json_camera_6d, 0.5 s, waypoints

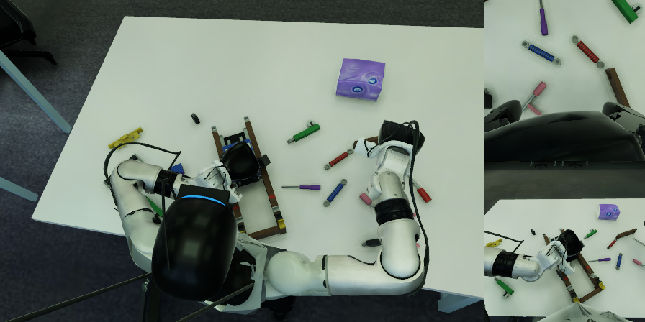R 311 -10 816, -15 39 91, 22 -88 41, 88, tips -35 33 128, -37 134 123, -56 44 53. L 6 20 943, 6 20 98, 96 -29 0, 76, tips 31 39 122, 35 129 124, 53 40 49. Camera 902, -14 -45 -88
{"right": {"position": [0.311, -0.010, 0.816], "rotation": [-0.964, -0.262, -0.043, 0.221, -0.884, 0.413], "gripper": 0.088, "thumb": [-0.035, 0.033, 0.128], "index": [-0.037, 0.134, 0.123], "middle": [-0.056, 0.044, 0.053]}, "left": {"position": [0.006, 0.020, 0.943], "rotation": [-0.284, -0.935, 0.211, 0.957, -0.290, 0.003], "gripper": 0.076, "thumb": [0.031, 0.039, 0.122], "index": [0.035, 0.129, 0.124], "middle": [0.053, 0.040, 0.049]}}

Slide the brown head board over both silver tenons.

{"right": {"position": [0.310, -0.010, 0.816], "rotation": [-0.965, -0.260, -0.044, 0.218, -0.881, 0.421], "gripper": 0.093, "thumb": [-0.035, 0.034, 0.129], "index": [-0.037, 0.133, 0.123], "middle": [-0.056, 0.044, 0.053]}, "left": {"position": [0.008, 0.022, 0.942], "rotation": [-0.274, -0.938, 0.212, 0.960, -0.281, -0.003], "gripper": 0.092, "thumb": [0.033, 0.034, 0.121], "index": [0.035, 0.134, 0.124], "middle": [0.053, 0.040, 0.049]}}
